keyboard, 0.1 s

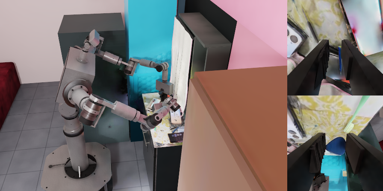R 118 1195 1539, -14 79 60, -97 0 -22, 33. L 160 1212 1705, 1 99 -10, -70 8 71, 20. Camera 1265, 0 56 83, 100 0 0

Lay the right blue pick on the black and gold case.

R> x11 L> a7 r12 s18 k6 e5 l4
